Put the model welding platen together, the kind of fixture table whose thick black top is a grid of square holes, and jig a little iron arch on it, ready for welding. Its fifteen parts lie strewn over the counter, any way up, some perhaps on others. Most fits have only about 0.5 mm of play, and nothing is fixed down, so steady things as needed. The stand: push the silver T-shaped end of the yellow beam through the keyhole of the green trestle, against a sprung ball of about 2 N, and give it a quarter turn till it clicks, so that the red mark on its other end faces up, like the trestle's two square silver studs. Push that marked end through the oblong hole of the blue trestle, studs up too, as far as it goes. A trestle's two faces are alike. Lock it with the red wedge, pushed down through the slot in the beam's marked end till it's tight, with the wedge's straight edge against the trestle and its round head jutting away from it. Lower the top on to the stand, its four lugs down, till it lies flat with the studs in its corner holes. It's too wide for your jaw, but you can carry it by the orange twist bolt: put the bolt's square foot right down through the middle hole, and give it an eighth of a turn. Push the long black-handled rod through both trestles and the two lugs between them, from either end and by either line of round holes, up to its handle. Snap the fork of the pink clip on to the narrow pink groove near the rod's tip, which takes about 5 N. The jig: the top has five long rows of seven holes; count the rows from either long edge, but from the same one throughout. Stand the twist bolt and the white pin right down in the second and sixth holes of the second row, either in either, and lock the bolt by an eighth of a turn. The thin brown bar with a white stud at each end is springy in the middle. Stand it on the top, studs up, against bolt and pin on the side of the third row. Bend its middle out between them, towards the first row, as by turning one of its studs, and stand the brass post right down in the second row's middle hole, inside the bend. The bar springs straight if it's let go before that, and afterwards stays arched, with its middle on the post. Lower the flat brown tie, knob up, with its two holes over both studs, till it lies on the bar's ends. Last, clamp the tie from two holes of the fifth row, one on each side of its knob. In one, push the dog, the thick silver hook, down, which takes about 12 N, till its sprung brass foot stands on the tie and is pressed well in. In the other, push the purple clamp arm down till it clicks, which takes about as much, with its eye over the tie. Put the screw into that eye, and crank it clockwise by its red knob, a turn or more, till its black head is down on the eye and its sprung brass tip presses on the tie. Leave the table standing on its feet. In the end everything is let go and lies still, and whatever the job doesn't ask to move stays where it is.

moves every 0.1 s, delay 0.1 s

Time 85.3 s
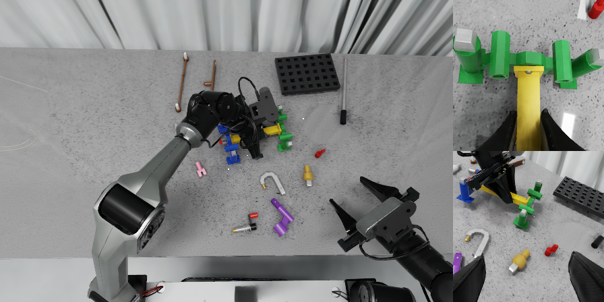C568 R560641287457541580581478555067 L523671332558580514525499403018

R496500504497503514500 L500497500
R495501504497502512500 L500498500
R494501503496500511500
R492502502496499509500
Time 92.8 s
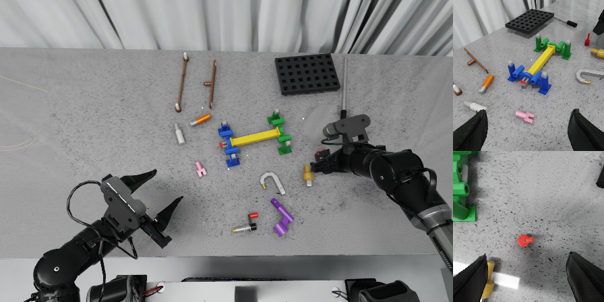C568 R562664316486587548596500528063 L469639287561535571572513432068

L502510507492502494500
L502510507492502494500
L502510507492502494500
L503510507492502494500
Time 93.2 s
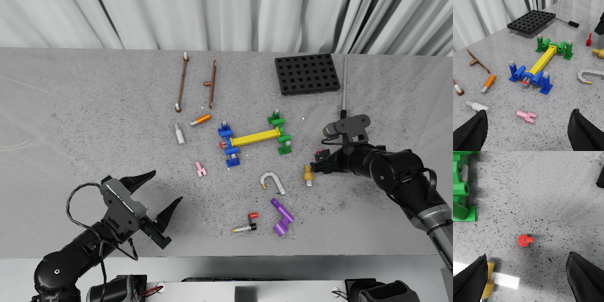C568 R562664316486587548596500528063 L469638287561535571572513432068

L503509506492502495500
L501508505494501496500
L502505502496501497500
L502503500497501498500
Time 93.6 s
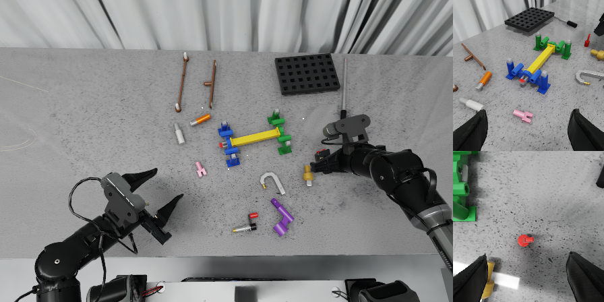C568 R562664316486587548596500528063 L469640289563536569572506431068

hold
hold
hold
hold
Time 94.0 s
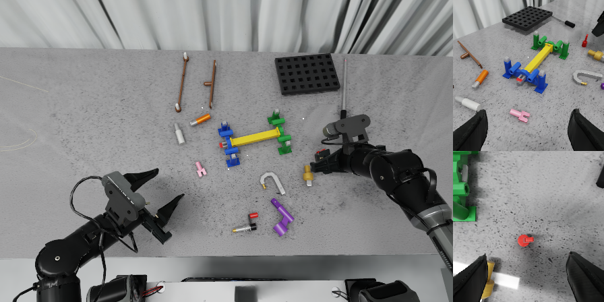C568 R562664316486587548596500528063 L469641289564537568572504430068

hold
R499509505500498500479
R497516509500496500479
R497516509500496500489
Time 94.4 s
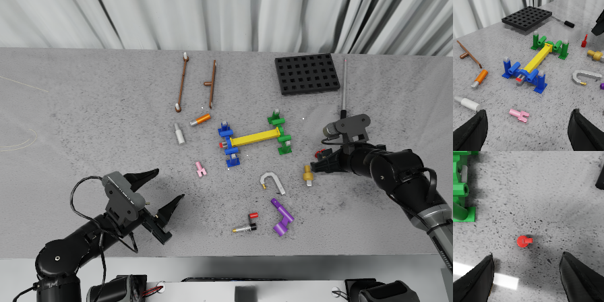C568 R562665317485586549596499530043 L469641289564537568572504430068

R497519507499496500489
R497519505498497500490
R497518505498498500495
R498516503
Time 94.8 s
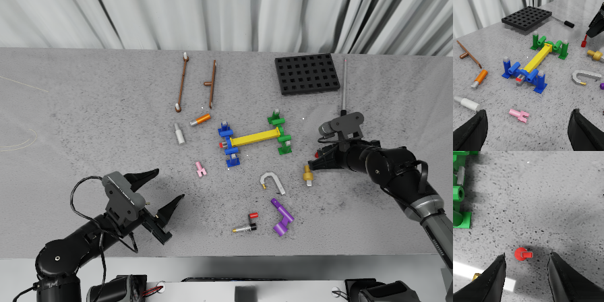C568 R562669320484586548594499534033 L469641289564537568572504430068

R498514502
R498513502
R498513502
R498512501
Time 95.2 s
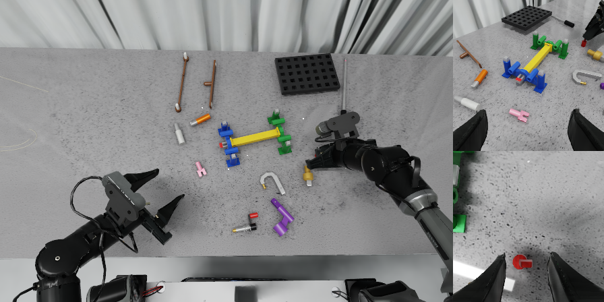C568 R561672322484586548594499534033 L469641289564537567572504430068

R498511500
R498510500
R498508499
R498507498
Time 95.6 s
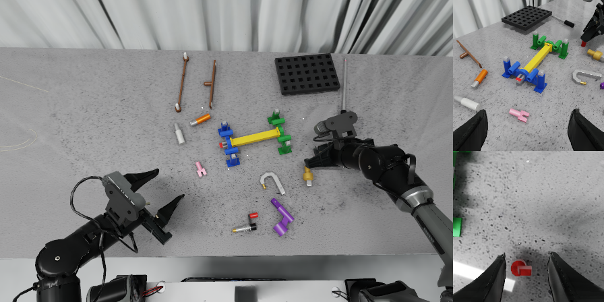C568 R561674323484586548594499534033 L469641289564537567572504430068

R498506497
R498506497
R498506496
R498506496
R498504497
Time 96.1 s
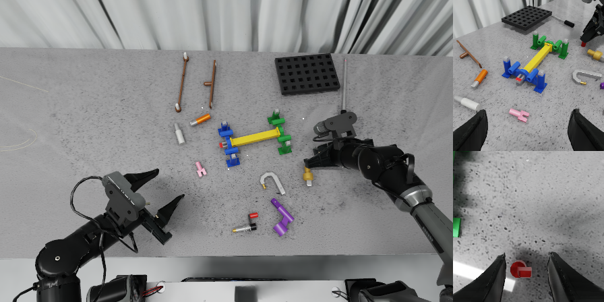C568 R561674322484586548594499534033 L469641289564537567572504430068

R498502498
hold
hold
hold
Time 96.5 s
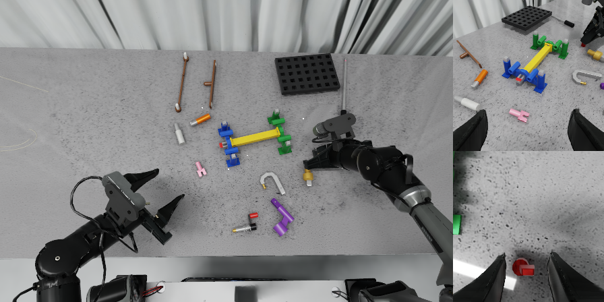C568 R561675322483587547594500534033 L469641289564537568572504430068

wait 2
R500500500500500500468 L501497503496498495500
R500500500500500500468 L503495505492497490500
R500491500500500500483 L504493508488495486500
R500482499500500500490 L504492510486495483500
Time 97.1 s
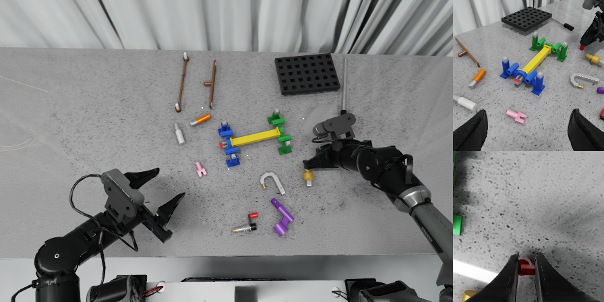C568 R561675322483586547594500534011 L470640290565537566573494432068

R497473501500501503490 L505491511485494481500
R494465503500502506490 L505491511485494481500
R488461506500504511490 L507491510484494481500
R483461508499505516490 L507491510484494481500
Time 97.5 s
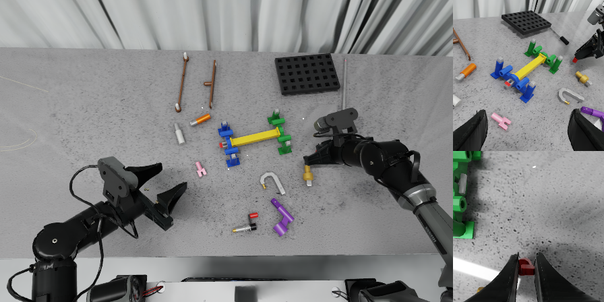C568 R558668323480586546595505532011 L471638294567536564574468441068

R479459510499506520490 L507491510484494482500
R476459511499505523490 L506491511484494482500
R475459511498503523490 L506491511484494483500
R475459510498502523490 L506491511484495483500
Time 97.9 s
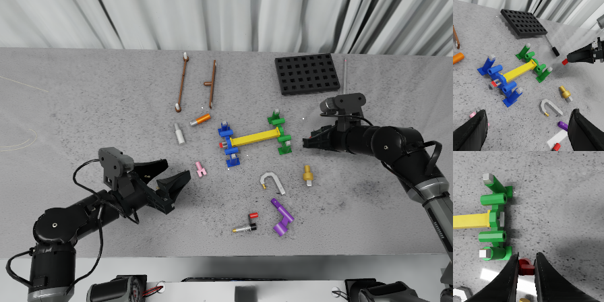C568 R551656327464580548593527525011 L473636297570536562569444454068

R481468507499500517490 L505493507489496488500
R477468504500498517490 L505494507489497488495
R472467503501496519490 L506492506489497487495
R476473502501497515490 L506493505491497489500
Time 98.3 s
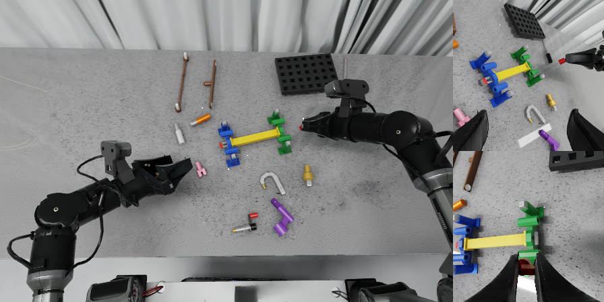C568 R545648330451573547587543524011 L474635301571536560563429469064

R470476499501495516490 L506493505490497489500
R463479497501493517490 L507493505489497488500
R464481496502492516490 L506493505491498490500
R460480495502492518490 L506493505490497489500
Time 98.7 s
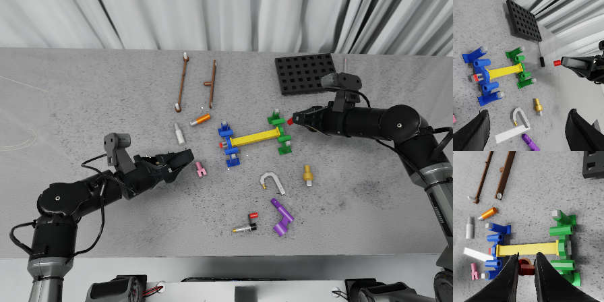C568 R536644331439565545579556527011 L476635303573536558555418482064

R456479495503492520490 L507492505489497489500
R461481495502493518490 L506492504490498490500
R459481494502494519490 L507492505489497489500
R456479493501494521490 L508492506488497488500
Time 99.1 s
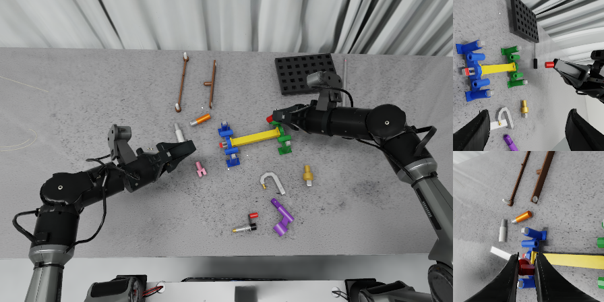C568 R524642331427553543568566532011 L477634306574537556546412496064

R464480493501495518490 L507492503490498490500
R465479493500496519490 L507492504489497489495
R465478493500496520490 L508492505487497488495
R469478492500496519490 L510491506484497486500
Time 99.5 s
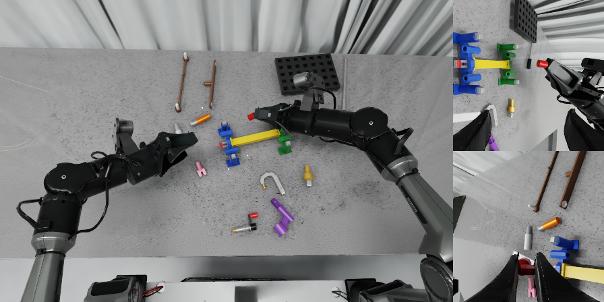C568 R514641332419541542556576533011 L479634309576537553536407512059

R476479491501497516490 L510491507483497485500
R485479490501496511490 L511491506483497485500
R490479490502496509490 L512491505483497485500
R492480489502495507490 L512490505483497486500
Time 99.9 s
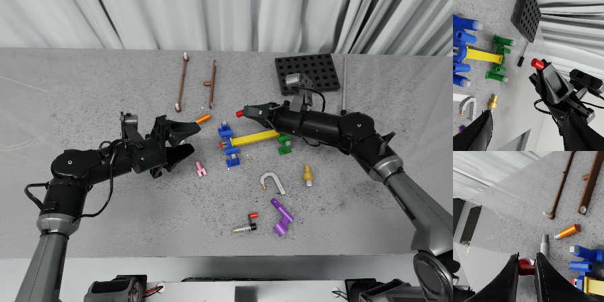C568 R510641333418535545551580531011 L481634313578537550521408535059

R493480488502494507490 L512490505482497486500
R493480488501494506490 L512490505482497486495
R493481487501494506490 L512491504482497486495
R493482488501494506490 L512490504482498486500
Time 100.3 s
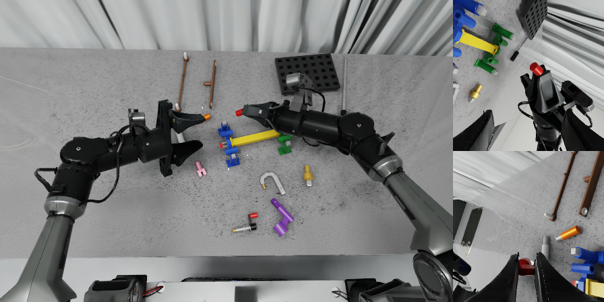C568 R509640333417534544550581531011 L485635317581537546506417556055

R494484490502495505490 L512490504482498486500
R497487493502497503490 L513489503482498486500
R499490496 L514489502482498486500
R500495498 L514489501482499486500
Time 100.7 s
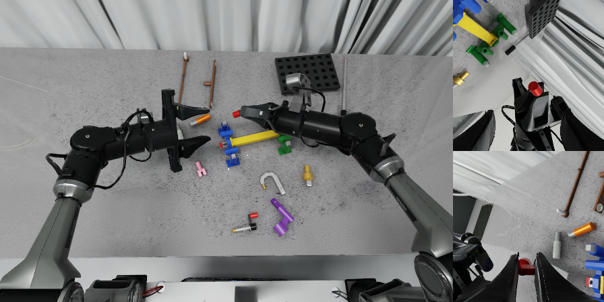C568 R508636330414530541545582534011 L488636322583537542493433574055

L514488501482499486500
L513488500483499487500
L512487498485500488500
L511486496488500490500
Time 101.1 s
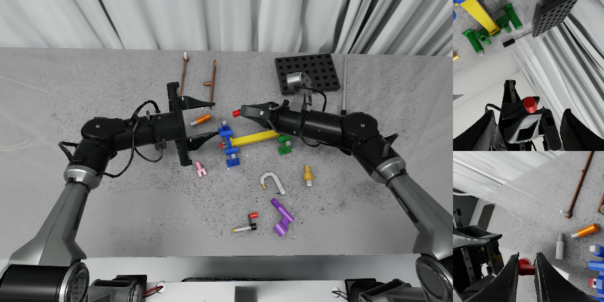C568 R508636330414530541545582535011 L491638326585536538482453586055

L510485494490501491495
L510485493491501491495
L510484493491501492500
L509484492493501493500
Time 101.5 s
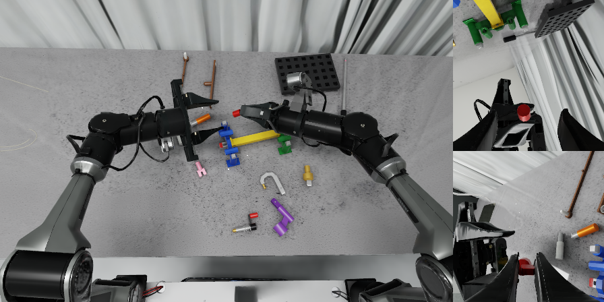C568 R508636330414530541545582535011 L494639328587536535477467592050

L508483491495502493500
L506483490498502495500
L504482489501502496500
L504481488503503497500
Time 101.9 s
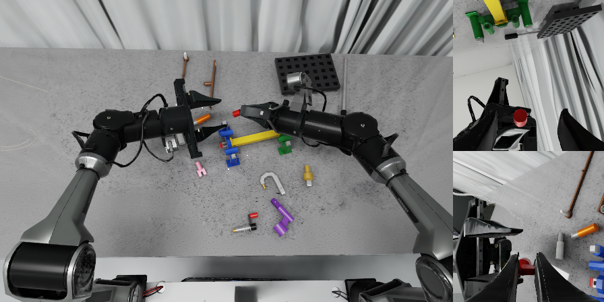C568 R508636330414530541545582535011 L495640328587535534475475593050

L503481488503503497500
L503481488503503497500
L503482488503503497500
L502486490503502498500
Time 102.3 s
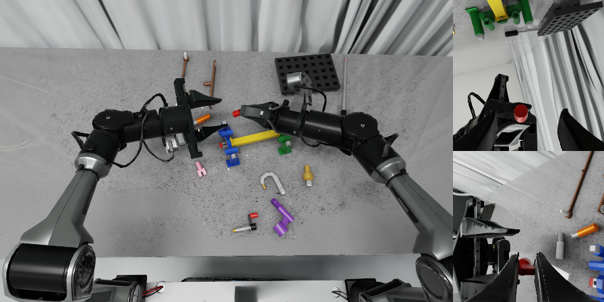C568 R508636330414530541545582535011 L495637327588534533475474593050

L501492494
L501498498
hold
L500502500
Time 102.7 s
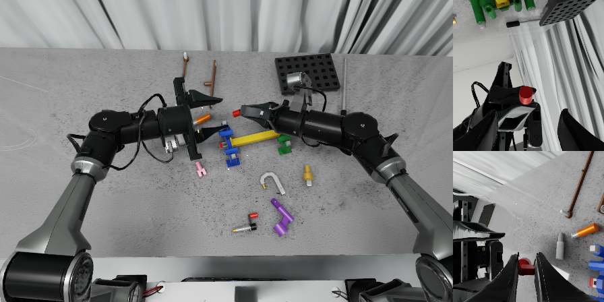C568 R508636330414530541545582535011 L496634326589532533476472593050

L500502500
L500502500
L500502500
L500502500
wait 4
L505504503500501498486
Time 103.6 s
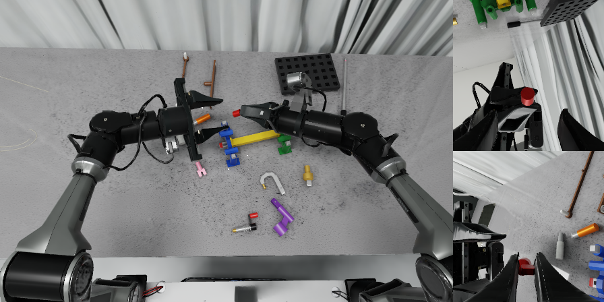C568 R508636330414530541545582535011 L496635325589532532476472593050

L510507505501502496486
L512509507501502495492
L512509507500502496500
L510507506
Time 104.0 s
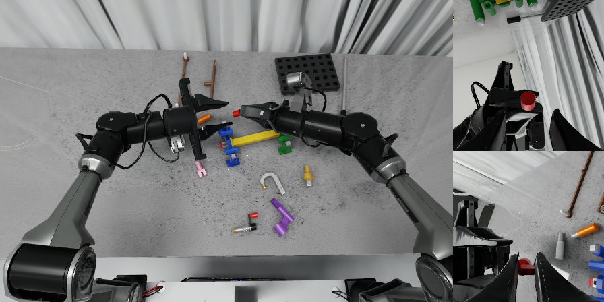C568 R508636330414530541545582535011 L499636327591527531477472593036

L509505504
L508503504
L508502504
L508502505
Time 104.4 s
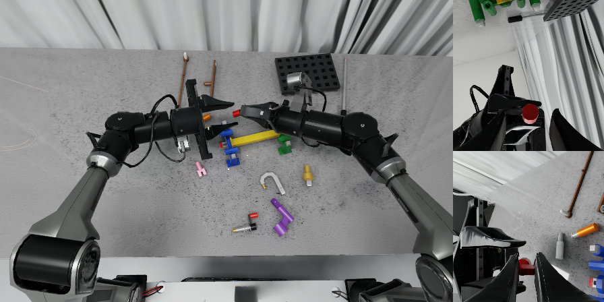C568 R508636330414530541545582535011 L502638327591527530477473594036

L507501505
L504499504
L502498503
L501497502501501499464
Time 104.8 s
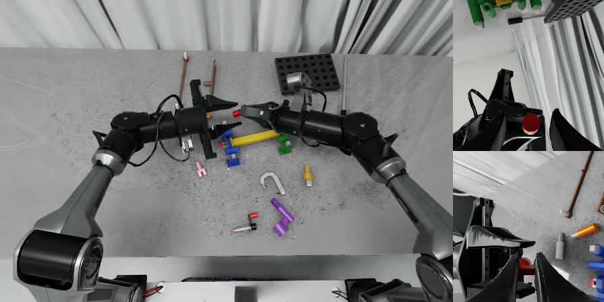C568 R508636330414530541545582535011 L503639328591527531477474594036

L501497501501501499464
L501497501501501500479
L501497500501501500488
L501497500501501500488
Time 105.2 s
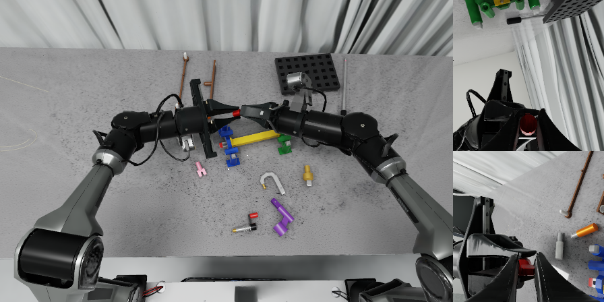C568 R508636330414530542545582534011 L504639329591527531476474594014

L501497499501501500488
L500498499
L500498499
L500498499
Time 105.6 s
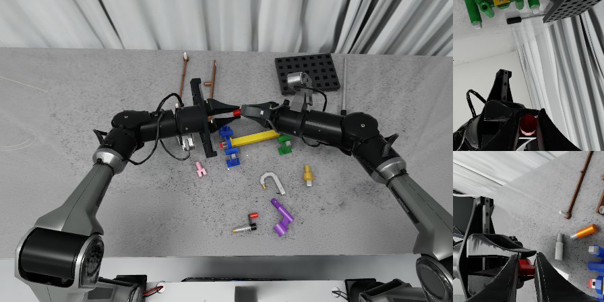C568 R508636330414530542545582534011 L504639329591527530477473594014

L500498499
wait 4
R499500500500499500514
R499500500500499500514
R499500500500499500510
hold
L499502501
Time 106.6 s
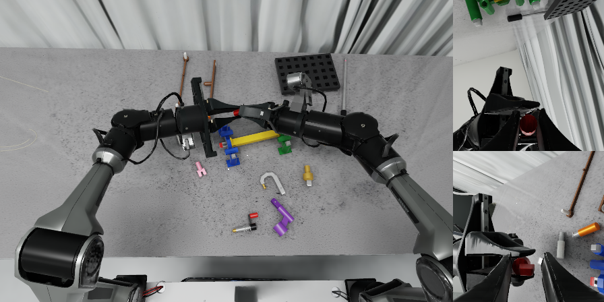C568 R508636330414529541545583535023 L504638328592527530478472593014

L499502501
R509497498 L499502501
R518495494 L499502501
R528492489502501499500 L499502501
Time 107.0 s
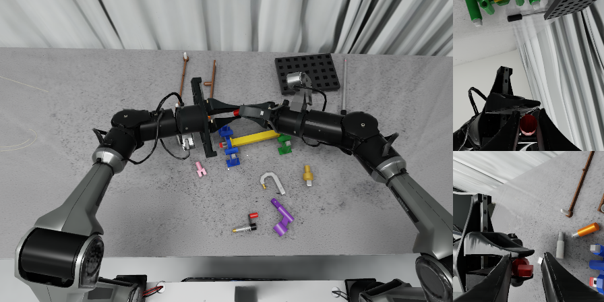C568 R509635330414530541545582535023 L504638328592527530478472593014

R533489484504502498500 L499502500
R537489480508503495507 L500503500504501503490
R538490478512503492507 L500504499510502506490
R528495484510502493500 L500503499510502506490
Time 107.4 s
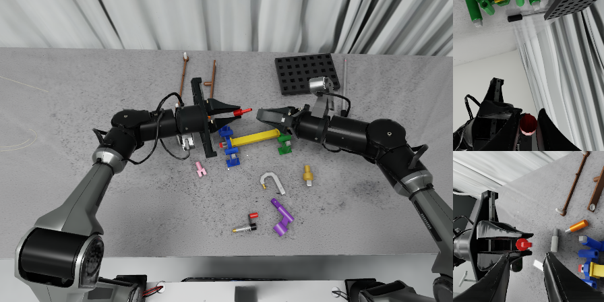C568 R520631324416530545549578540029 L504638328592527530479470593014

R528498484511503491506 L500504498514504508490
R532501482513504489506 L501504497516506509490
R527502486510504491500 L502503497514505508490
R528504485512505490507 L502502497516506509490
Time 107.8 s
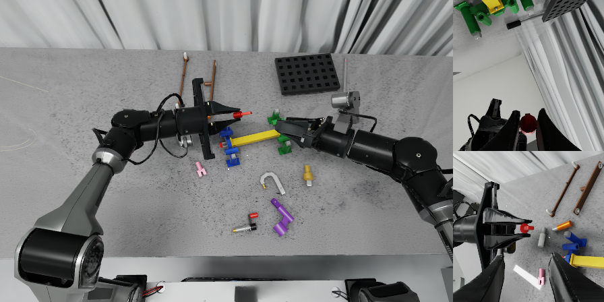C568 R529628317420532550557566549035 L504640328591529530486456588014

R531507483513506488506 L502502497518507510490
R526509488509505490500 L502500497516506508490
R527510488510506489506 L502501497517507509490
R530513486511507487506 L503501497519508509490
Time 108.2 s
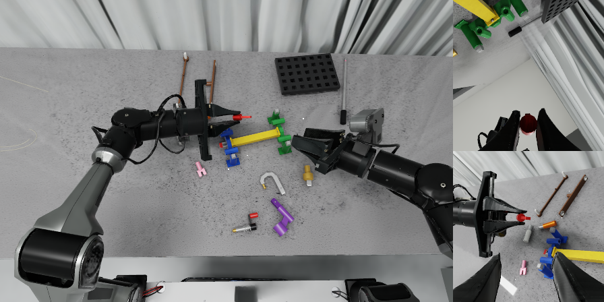C568 R536627309424533556564553556044 L503641327590532529494442582014

R534517482513508484509 L503501496522509511490
R535519482514509483507 L503502496523510512490
R534523483514509483509 L502502496523511512490
R534525484513509482506 L502502496524511512490
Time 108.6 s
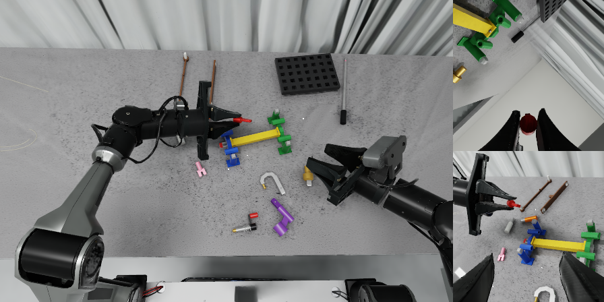C568 R545629298433535565574530560055 L504641327589535528508426567014

R533527486512510482509 L501502496524511512490
R533529488511510481506 L501503497524511512490
R530530491509510482508 L501503497524511511490
R529530494508510484505 L501502497524511511490
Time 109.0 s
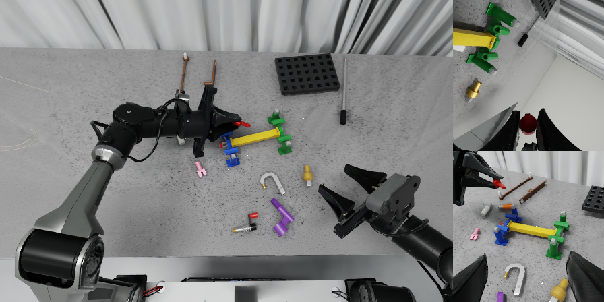C568 R552635289444535575580503559066 L503642326588538527523415547014

R524524500505509488500 L500503498524511511490
R521520506502509492500 L500502499524512512490
R516514510500507496500 L500502499524512512490
R514511513499507499500 L500502499524512512490
